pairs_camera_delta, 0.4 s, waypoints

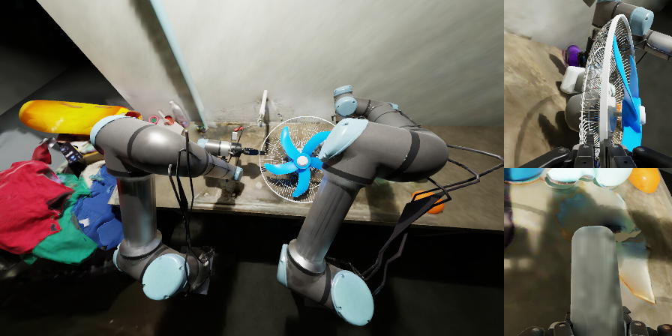R 545 -120 819, 36 81 46, -26 56 -79, 45. L 54 -79 742, 98 9 16, 14 20 -97, 12. Camera 746, -5 -51 -86

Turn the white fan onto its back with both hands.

R: position x=+2 y=+8 z=+3 rotation rx=+2.6 ry=+0.5 rz=+1.6 grip=-40 | L: position x=+1 y=+0 z=+10 rotation rx=+2.1 ry=+0.1 rz=+1.6 grip=-11
